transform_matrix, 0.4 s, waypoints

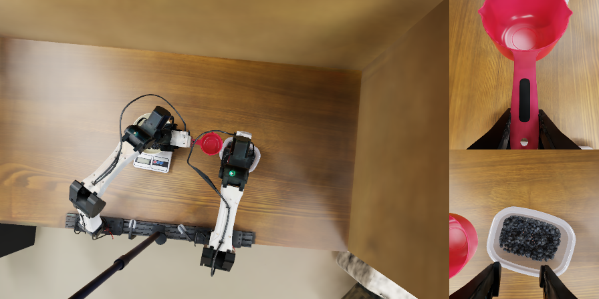R 349 -290 194, 35 -5 -94, -13 -99 0, 31. L 376 -82 150, 1 -61 -79, -100 2 -3, 20. Camera 271 -250 1342, 7 1 -100, 10 -99 0
right matrix: 0.929 -0.134 0.345 0.349 -0.125 -0.991 -0.047 -0.290 0.349 0.000 -0.937 0.194; gripper: 0.031
left matrix: -0.032 -0.999 0.012 0.376 -0.795 0.018 -0.607 -0.082 0.606 -0.029 -0.795 0.150; gripper: 0.020

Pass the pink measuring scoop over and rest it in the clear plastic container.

right matrix: 0.929 -0.134 0.345 0.348 -0.125 -0.991 -0.047 -0.290 0.348 0.000 -0.937 0.194; gripper: 0.032
left matrix: -0.062 -0.996 -0.071 0.370 -0.764 0.093 -0.638 -0.121 0.642 0.015 -0.767 0.147; gripper: 0.000
